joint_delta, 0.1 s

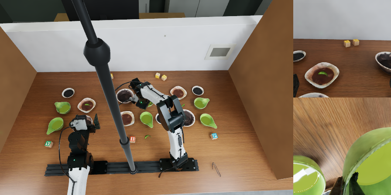R joints 30 116 87 -54 11 -34, 371 -73 87, 20 -10 -97, 87 -45 22, 6. L joints 2 0 1 -5 1 -1, 242 255 191, 100 3 -8, 3 -100 2, 101. Camera -175 -49 995, 55 -4 -83, -4 -100 2

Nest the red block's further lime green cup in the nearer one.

R531388425494497459494
